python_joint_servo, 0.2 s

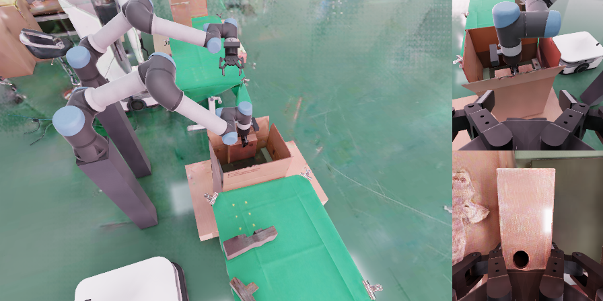R joints -191 -21 66 -136 -90 -9, 784 -268 99, 0 0 -100, -3 -100 0, 43. L joints -193 -31 49 -106 -140 92, 796 1 403, -20 -74 -65, -97 26 0, 85. Camera 430 -1066 1187, 18 57 -80, 96 -30 0
right.servo_j([-3.332, -0.366, 1.159, -2.366, -1.573, -0.164])
right.gripper.move(0.043)
left.servo_j([-3.374, -0.535, 0.860, -1.859, -2.440, 1.613])
left.gripper.move(0.085)

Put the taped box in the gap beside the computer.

right.servo_j([-3.334, -0.358, 1.154, -2.369, -1.572, -0.165])
right.gripper.move(0.004)
